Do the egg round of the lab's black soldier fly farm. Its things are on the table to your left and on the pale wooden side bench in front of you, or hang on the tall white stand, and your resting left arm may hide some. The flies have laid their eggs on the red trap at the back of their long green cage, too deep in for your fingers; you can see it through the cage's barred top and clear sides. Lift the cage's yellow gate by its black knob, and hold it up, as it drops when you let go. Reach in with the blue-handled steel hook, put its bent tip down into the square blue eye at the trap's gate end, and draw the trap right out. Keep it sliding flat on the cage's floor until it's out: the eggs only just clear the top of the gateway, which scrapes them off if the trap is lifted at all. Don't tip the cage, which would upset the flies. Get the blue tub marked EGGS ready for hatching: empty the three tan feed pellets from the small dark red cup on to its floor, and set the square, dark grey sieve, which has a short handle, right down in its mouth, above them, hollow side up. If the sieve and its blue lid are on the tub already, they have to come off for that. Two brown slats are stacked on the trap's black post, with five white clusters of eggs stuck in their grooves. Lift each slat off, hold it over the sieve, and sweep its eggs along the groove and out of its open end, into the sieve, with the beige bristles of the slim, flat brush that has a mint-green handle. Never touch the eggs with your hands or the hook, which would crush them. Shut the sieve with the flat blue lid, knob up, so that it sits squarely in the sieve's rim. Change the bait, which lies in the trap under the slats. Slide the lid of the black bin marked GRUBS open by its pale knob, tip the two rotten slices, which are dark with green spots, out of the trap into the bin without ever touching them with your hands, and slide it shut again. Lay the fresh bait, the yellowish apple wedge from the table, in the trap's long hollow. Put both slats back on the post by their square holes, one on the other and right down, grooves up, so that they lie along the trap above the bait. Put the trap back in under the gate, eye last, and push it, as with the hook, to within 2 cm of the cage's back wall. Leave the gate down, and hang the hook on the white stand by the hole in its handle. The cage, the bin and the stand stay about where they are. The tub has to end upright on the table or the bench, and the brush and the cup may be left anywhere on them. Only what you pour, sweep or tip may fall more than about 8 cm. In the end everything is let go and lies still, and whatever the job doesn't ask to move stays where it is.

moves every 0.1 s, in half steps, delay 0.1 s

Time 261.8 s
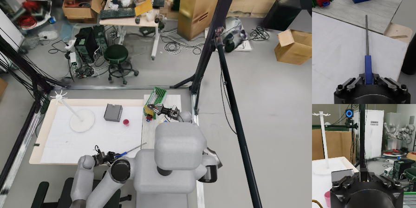C562 R477788395410517540540501591017e588802291 L425843312559576528544499410016e398746211

L503498501500500500492
L503500501500500500492
L501484502
L501470502
L501460502
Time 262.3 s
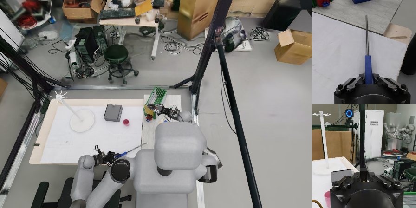C562 R477788395410517540540501591017e588802291 L425840312558576528544499410016e398745211

L501460502
L501476502
L500492500
hold
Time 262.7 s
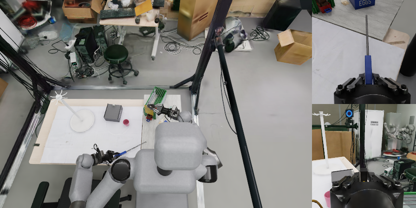C562 R477788395410517540540501591017e588802291 L425835312558576528544499410016e398743210

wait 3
L504498505e498500501
L512496517503496497490e495498504
L523494531506492495490e492496506
L534494542506488495490e488494508
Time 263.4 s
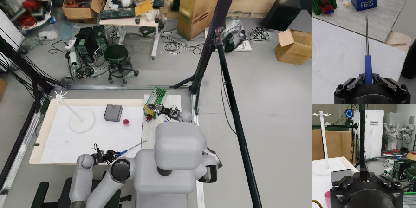C562 R477788395410517540540501591017e588802291 L427835316559575532547501412016e398743210

L546492549508486494490e485492511
L553488553507484492490e481490515
L555488554507480490490e479488516
L556490551506478493490e478488519
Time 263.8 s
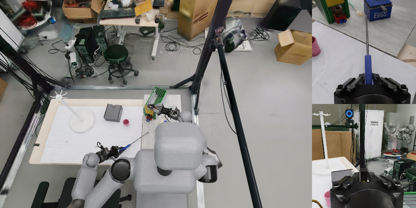C562 R477788395410517540540501591017e588802291 L435833327557570544559503419016e395741213

L555492543503476492490e478486519
L553494535501474493490e476486520
L546500525498474496490e477486521
L543502513494476496490e477486521
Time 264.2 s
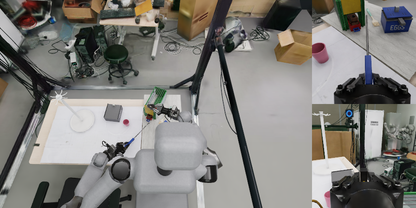C562 R477788395410517540540501591017e588802291 L444832336548567556574502433016e390738216

L537504503491476500490e478488523
L531508495490476502490e478488523
L528508485490480502490e479488522
L522510477488484503490e481488522
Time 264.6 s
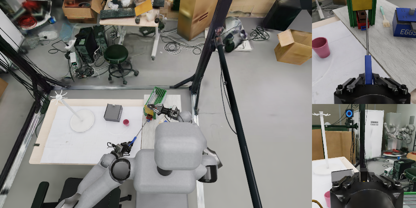C562 R477788395410517540540501591017e588802291 L449834336537572559585499448016e386736221

L516510473489486505490e484490518
L514508472489488505490e486492517
L510506474491490504490e489494514
L509504481493494503490e492496510
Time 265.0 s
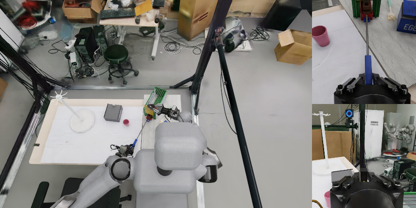C562 R477788395410517540540501591017e588802291 L450835331528577557590499457016e384734223

L507502486e494498507
L505498496e495498504
hold
hold
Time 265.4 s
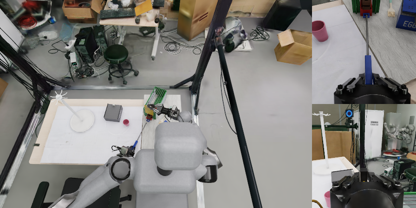C562 R477788395410517540540501591017e588802291 L451836329527579556591499458016e383734225

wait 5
L502504505
L504508509
L507514516
L509520520
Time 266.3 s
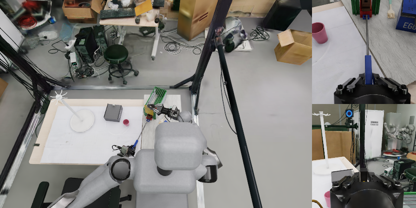C562 R477788395410517540540501591017e588802291 L452837331527578556591499458016e381737227

L515514533e479540547
L518508540e475544557
L521502546
L521502547
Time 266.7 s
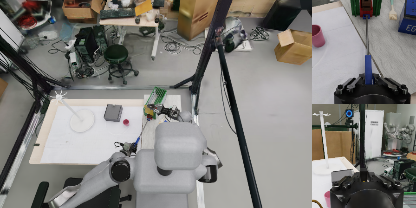C562 R477788395410517540540501591017e588802291 L455839337527579556591499458016e379744234

L520500550e490550555
L519498553e487544563
L519500551
L520500550
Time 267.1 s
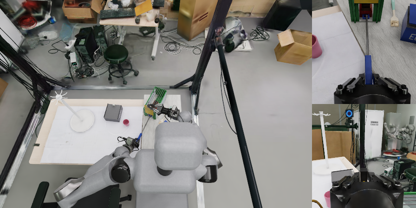C562 R477788395410517540540501591017e588802291 L459839347527579555591499458016e378755245

L520500550e502548554
L521500552e499540562
L519500551
L520500550
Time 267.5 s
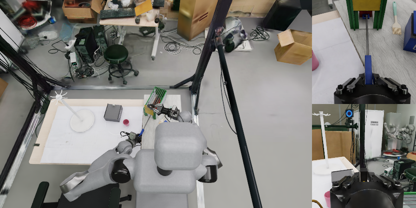C562 R477788395410517540540501591017e588802291 L463839357527579556591499458016e379763254

L520500544e508534551
L515500539e498518558
L508500527
L504500518
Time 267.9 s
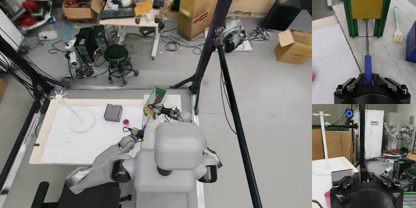C562 R477788395410517540540501591017e588802291 L467838364527578556591499458016e379768262

L499498498e482478528
L493496485e469454529
L485492467
L483488453
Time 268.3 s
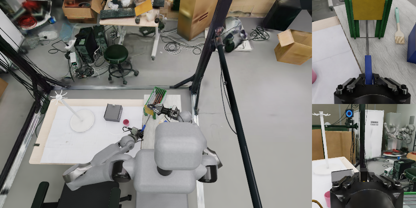C562 R477788395410517540540501591017e588802291 L465837362527578556591499458016e375760265

L479492444502500499490e461404502
L476496443506500499490e463394510
L476506438504502500490
L480508441504502498490
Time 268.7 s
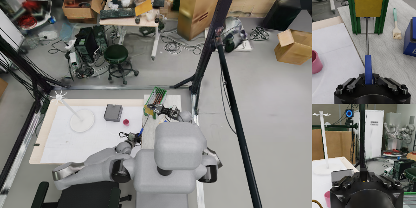C562 R477788395410517540540501591017e588802291 L461835352528575560591500459016e369744266

L484506459
L486506465500502500490
L489502472
L489506472502500499490
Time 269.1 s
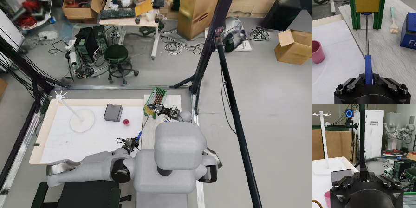C562 R477788395410517540540501591017e588802291 L458836345529574561591499458016e367732269

L492504477
L493504479
L494502487
L497502488502502499490
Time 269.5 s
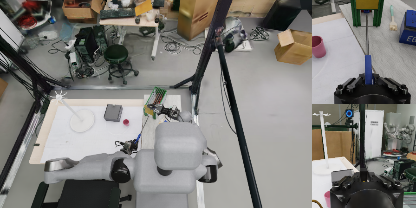C562 R477788395410517540540501591017e588802291 L457836342529573562591499459016e366728271

L494502487
L491506484
L492504486
L496502491
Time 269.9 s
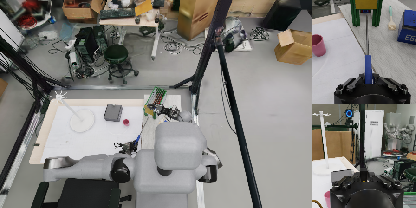C562 R477788395410517540540501591017e588802291 L456836340530572563591499458016e366725273

L498502496
hold
hold
L500496504505508502490e501492506
L495484518514528511490e501462526
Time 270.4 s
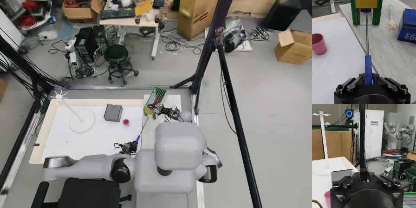C562 R477788395410517540540501591017e588802291 L456835340531571563590500456016e366721275

L478474530521550528490e506420548
L448466535525566541490e517380552
L413466526522572554490e530350537
L368464518519566562490e545342508
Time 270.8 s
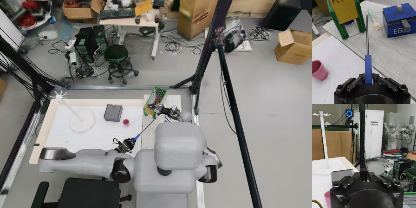C562 R477788395410517540540501591017e588802291 L448829344540571558559529424016e370703281

L346464508513552562490e553354482
L351466501507534554490e551384468
L396474499503518536490e538428472
L450488501500506515490e517470484
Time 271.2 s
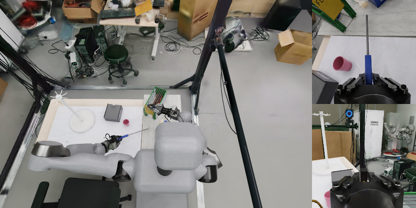C562 R477788395410517540540501591017e588802291 L422822344529580552521548415016e377681280

L485498500
L495500502
L496500502
L496500502
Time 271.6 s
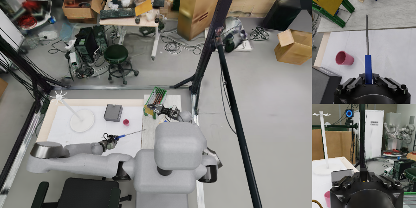C562 R477788395410517540540501591017e588802291 L421822344528581552520548414016e379678278

L496500502
L496500502
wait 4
L503498503500502500490e501500497
L513488509503510501490e499500487
L525474522507522501490e499502474
L536462530510530502490e498504461
L536454536512538508490e496508453
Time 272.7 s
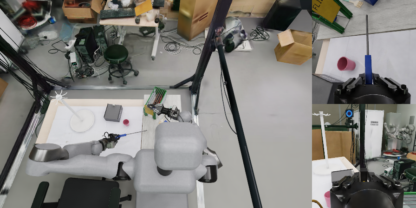C562 R477788395410517540540501591017e588802291 L424818347533580549507550414016e379678273

L533446540515544513490e494514443
L518440545518548520490e493522437
L497438547520548530490e494528433
L471434553521546541490e494536433
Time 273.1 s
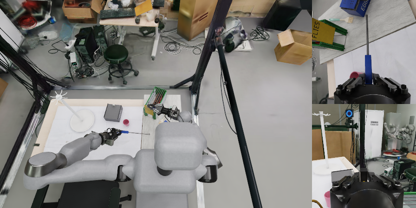C562 R477788395410517540540501591017e588802291 L427809353537582545470556422016e378682262

L446426560522542549490e494542433
L416414571526536558490e493550435
L390400576527526565490e493556442
L371380578529516568490e492560449
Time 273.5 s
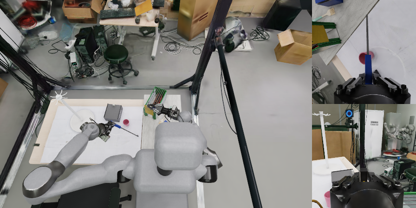C562 R477788395410517540540501591017e588802291 L410793364513586549430543443016e377690249

L358358575530506570490e494562457
L356338565531496567490e492562464
L362328549530490561490e494558472
L373326531529486555490e495554478
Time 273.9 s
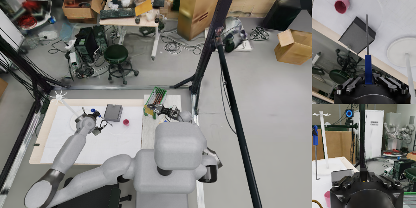C562 R477788395410517540540501591017e588802291 L379763376472572564416514447016e376702241

L390338515527482545490e495548485
L415360501525484535490e496540491
L438392495519486527490e497530493
L464436494511492515490e497518499
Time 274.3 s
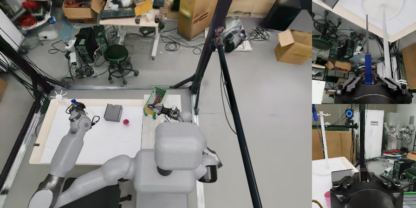C562 R477788395410517540540501591017e588802291 L360735376447550568421500438016e375709239

L491474500504498505490e498508501
L499494503
hold
hold
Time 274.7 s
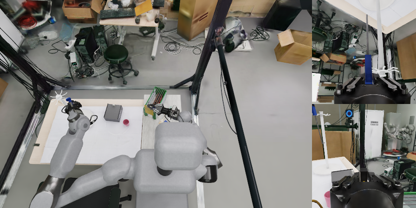C562 R477788395410517540540501591017e588802290 L359732376445548569422500437016e375711238

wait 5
R502510499 L494510496497500499490
R502520499 L486520493494500496490
R500542500 L469538485490498493490
R500560500 L460550481489498490490
R502568499 L454558477486498489490
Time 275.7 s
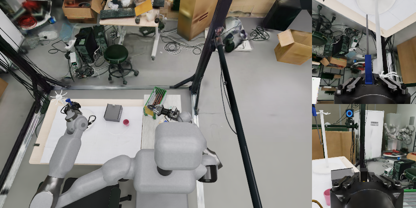C562 R477794395410516540540500591017e588803289 L355739374448553566422500438016e376710237

R502568499 L454556477486496489490
R500556500 L457548489490496492490
R500544500 L461540500493498494490e501482506
R502528499 L467528510e497482512
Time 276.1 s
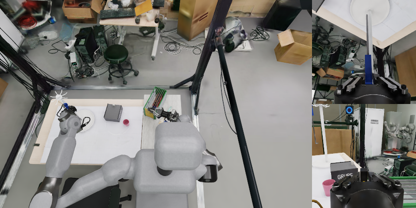C562 R477804395410516540540500591017e587803287 L347748373450561562422500437016e376708236

R503518501 L472518515
R500512500499500498525 L481506517
R500508500499502498525 L487504515
R511498495500502500519 L489504514
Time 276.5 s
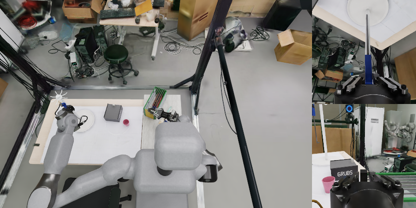C562 R477806395410517540541500591035e588803286 L342750375450562561423500437016e375707239

R521490488498500501505 L491504513
R537480485 L491506513e499488512
R541476484 L492506510e498486510
R535478484 L493506508
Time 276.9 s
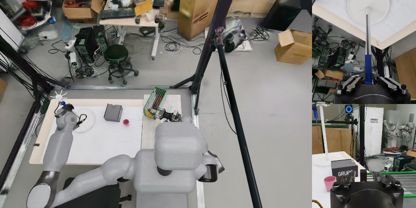C562 R483803393410517540541501591039e591802283 L340751378450562561423500437016e374706242

R523478487 L494504507
R514478492 L498502505
R509480496 L497502503
R507484497
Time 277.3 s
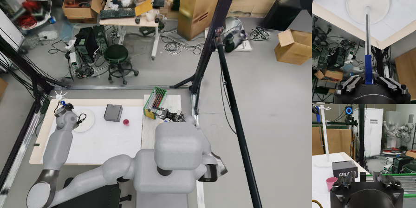C562 R486798391410517540541501591039e594801281 L340751379450562561423500437016e374706243

R507488497 L498502501e503486501
R505488498 L498504501e503484501
R505490498 L497502499
R505490498 L497502499
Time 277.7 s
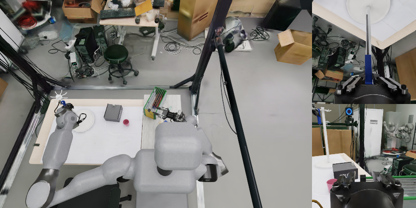C562 R487796390410517540541501591039e595800281 L339752380450562561422500437016e374704243

R505490498
R504494498
hold
hold
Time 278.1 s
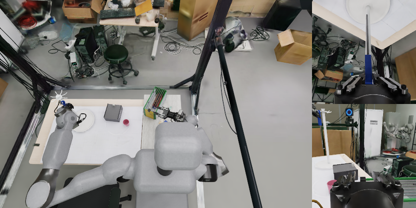C562 R488794390410517540541501591039e596800281 L339752380450562561422500437016e374704243

hold
L500500500500500500525
L500500500500500500525
L499502498500500500521
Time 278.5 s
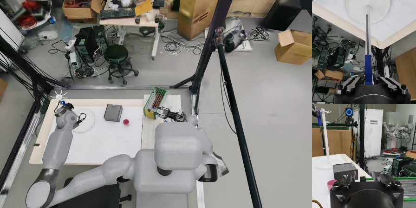C562 R488795390410517540541501591039e596800281 L339752380450562561423500437034e374704243

L499502498500500500506
hold
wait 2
L508488490
L517478479
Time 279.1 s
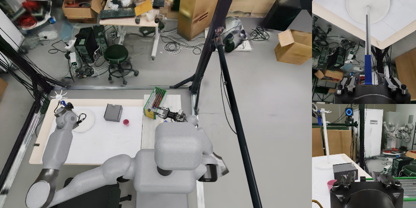C562 R488795390410517540541501591039e596800281 L339752379450562561423500437039e375704241

L535456460
L547442448
L539446456
L531462471e527472468
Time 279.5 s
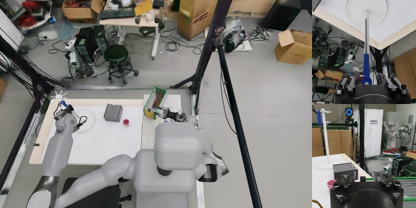C562 R488795390410517540541501591039e596800281 L346743370450562561423500436039e379701235

L518482485e517476484
L506494495
L504502500
hold
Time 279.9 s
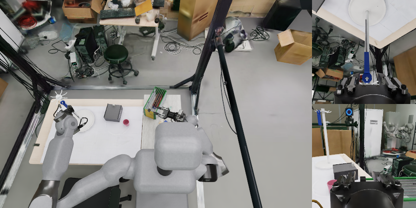C562 R488795390410517540541501591039e596800281 L348740368450561561423500437039e382699232

hold
hold
hold
hold
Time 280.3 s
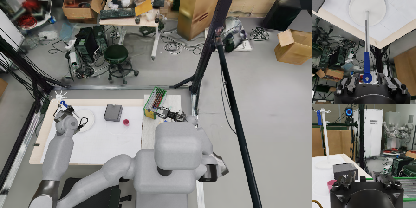C562 R488795390410517540541501591039e596800281 L348740368450561561423500437039e382699232

hold
hold
hold
hold
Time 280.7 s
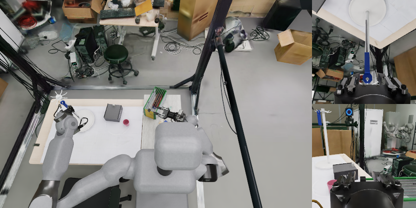C562 R488795390410517540541501591039e596800281 L348740368450562561423500437039e382699232

hold
hold
hold
hold
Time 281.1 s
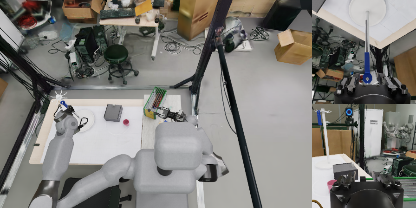C562 R488795390410517540541501591039e596800281 L348740368450562561423500437039e382699232

done
